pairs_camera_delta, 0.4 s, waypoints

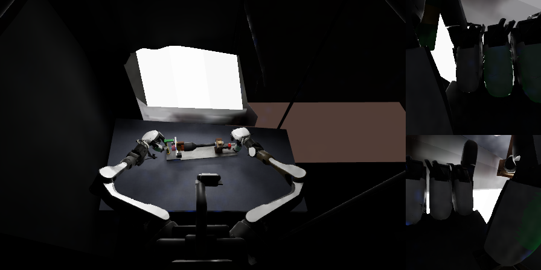R 192 58 1402, -59 42 69, 10 88 -46, 51, tips 28 112 72, 31 35 77, 19 75 5, 35 73 -7, 50 72 -24. L -222 59 1339, 94 6 34, -13 -85 52, 17, tips 39 -99 65, 37 -56 67, 19 -76 8, 34 -74 -5, 46 -74 -24. Camera 1294, 1 -54 -84

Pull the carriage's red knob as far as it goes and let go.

R: position x=+0 y=+0 z=+0 grip=-3 thumb thumb_x=+0 thumb_y=+1 thumb_z=+0 index index_x=+0 index_y=+0 index_z=+0 ring ring_x=+0 ring_y=+0 ring_z=+0 | L: position x=+0 y=+1 z=+5 rotation rx=+0.5 ry=-0.4 rz=-0.2 grip=-17 thumb thumb_x=+0 thumb_y=+0 thumb_z=+0 little little_x=+0 little_y=+0 little_z=+0
